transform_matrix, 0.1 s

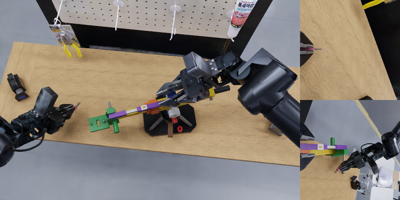R 445 -12 387, -28 78 -55, 94 33 -1, 23. L 445 301 192, 59 -39 -71, -55 -84 0, 6. Camera 136 -7 1164, 36 4 -93, 11 -99 0
right matrix: -0.175 0.944 -0.280 0.445 0.526 0.330 0.784 -0.012 0.833 -0.010 -0.554 0.387; gripper: 0.023
left matrix: 0.589 -0.549 0.593 0.445 -0.389 -0.836 -0.386 0.301 0.708 -0.003 -0.706 0.192; gripper: 0.006

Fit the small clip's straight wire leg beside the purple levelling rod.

right matrix: -0.175 0.944 -0.280 0.441 0.526 0.330 0.784 -0.024 0.833 -0.010 -0.554 0.390; gripper: 0.024
left matrix: 0.618 -0.527 0.583 0.444 -0.363 -0.849 -0.383 0.301 0.697 0.026 -0.716 0.197; gripper: 0.000
